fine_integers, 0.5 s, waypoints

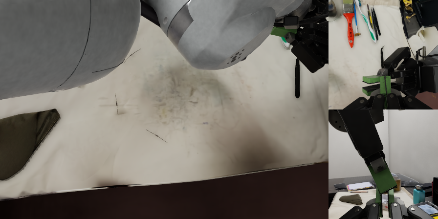R 414 -224 232, 16 95 28, 99 -17 0, 11. L 413 -237 259, 37 -41 -83, -16 -91 38, 0. Camera -10 -3 841, 39 -2 -92, 0 -100 2
41388,-22446,23219,-11039,-9349,-14713,1107,41308,-23707,25858,26671,-1123,5621,39

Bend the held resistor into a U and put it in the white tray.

41445,-22660,23245,-11070,-9305,-14756,4380,41360,-23679,25839,26672,-1124,5622,0
